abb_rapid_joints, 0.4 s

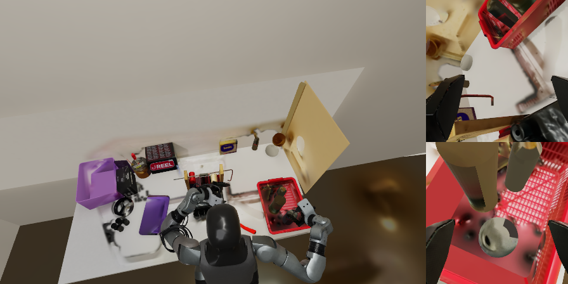R joints 31 -56 -56 -9 31 32 71, 164 -359 157, 62 30 -73, 43 -90 -1, 81. L joints -55 43 -24 -30 -2 19 -66, 255 -29 222, 15 -86 -49, -65 28 -71, 81. Camera -132 45 1238, 56 -3 -83, -8 -100 -2
T_ROB_R: MoveAbsJ [31.4,-55.9,-55.7,-9.3,31.1,32.4,71.3], vmax, fine, tool0;
T_ROB_R: g_MoveTo 80.8;
T_ROB_L: MoveAbsJ [-54.5,42.6,-23.5,-29.7,-2.1,18.8,-65.8], vmax, fine, tool0;
T_ROB_L: g_MoveTo 81.0;

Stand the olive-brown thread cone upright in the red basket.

Stop;
